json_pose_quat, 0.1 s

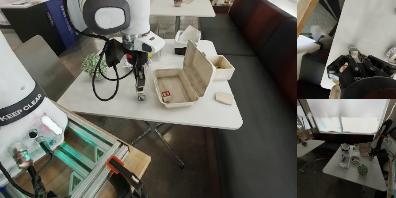R 324 -125 72, -2 1 -100, 72 69 -1, 30. Camera -40 -398 442, 60 38 -70, 51 -86 -2
{"arm": {"position": [0.324, -0.125, 0.072], "rotation": [0.008, -0.393, -0.919, 0.000], "gripper": 0.030}}

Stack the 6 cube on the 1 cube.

{"arm": {"position": [0.328, -0.128, 0.069], "rotation": [0.009, -0.393, -0.919, 0.001], "gripper": 0.000}}
